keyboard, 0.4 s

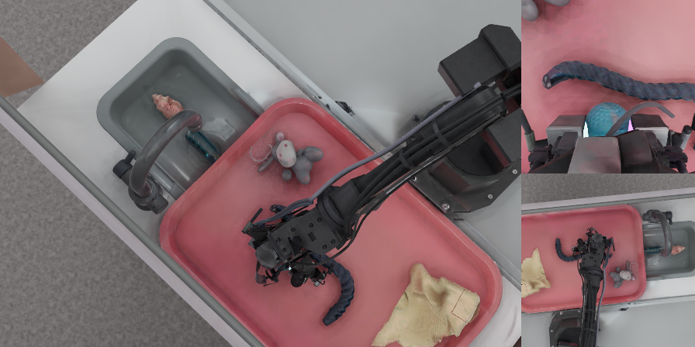R 28 824 62, 0 100 -1, 82 0 -57, 33. Camera 909, 0 98 21, 100 0 0

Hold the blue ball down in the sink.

> d1 w1 x6
